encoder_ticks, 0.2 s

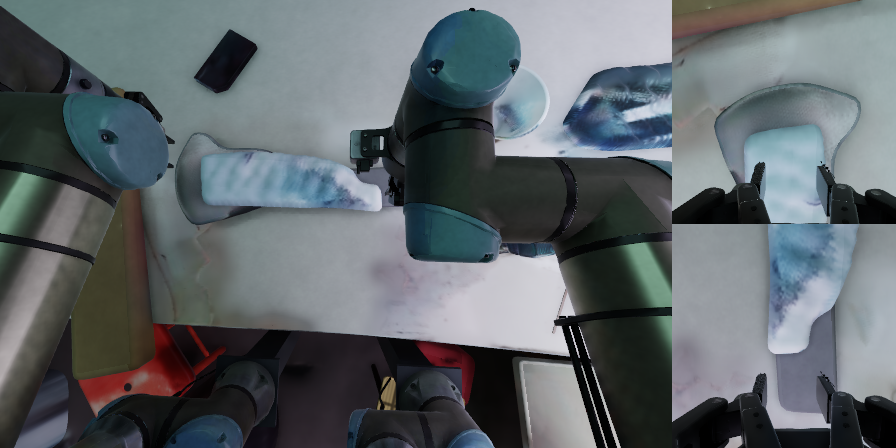R joints 91 -85 104 -108 -90 90, 504 -95 196, 0 0 -100, 100 2 0, 45. L joints 89 -82 97 -105 -90 88, 539 351 217, -1 0 -100, 100 2 -1, 46. Camera 354 -1 692, 12 3 -99, 4 -100 -2
3079,1081,3227,815,1019,3072,45,3058,1120,3148,857,1021,3054,46

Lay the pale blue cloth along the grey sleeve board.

3049,1045,3201,875,1018,3043,45,3085,1099,3115,909,1022,3080,45
